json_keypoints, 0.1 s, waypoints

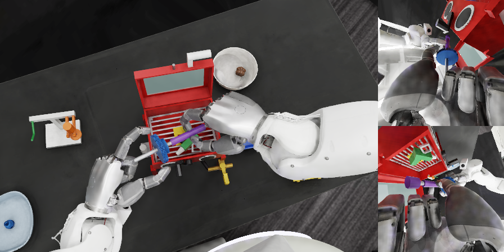R 433 -31 222, 21 58 -79, -96 -4 -29, 11, tips -47 -85 194, -43 -101 194, -24 -75 100, -4 -78 94, 14 -85 84. L 421 50 223, 15 -98 -14, 96 11 28, 75, tips -58 56 200, -58 144 200, -22 76 100, -2 78 94, 15 87 84. Camera 225 53 964, 29 -11 -95, -37 -93 0
{"right": {"points": [407.5, -100.7, 316.6, 447.8, -30.5, 226.7, 418.2, -31.9, 217.7], "thumb": [-47.4, -84.9, 193.9], "index": [-42.8, -100.8, 193.7], "middle": [-24.3, -75.5, 99.8], "ring": [-4.3, -78.0, 93.6], "little": [14.4, -85.2, 84.1]}, "left": {"points": [402.9, 167.3, 239.9, 465.9, 54.8, 236.0, 375.6, 44.8, 210.0], "thumb": [-58.1, 56.1, 200.4], "index": [-57.8, 143.9, 200.2], "middle": [-22.2, 76.2, 99.9], "ring": [-2.3, 78.2, 93.9], "little": [14.7, 87.2, 84.1]}}

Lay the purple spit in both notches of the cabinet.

{"right": {"points": [407.4, -101.1, 315.8, 442.9, -30.9, 224.7, 423.7, -31.5, 218.9], "thumb": [-47.4, -84.8, 194.0], "index": [-42.9, -100.9, 193.7], "little": [14.3, -85.3, 84.0]}, "left": {"points": [402.5, 174.0, 245.3, 466.1, 61.3, 242.0, 373.5, 51.5, 215.1], "thumb": [-57.7, 56.8, 200.4], "index": [-57.4, 143.1, 200.3]}}
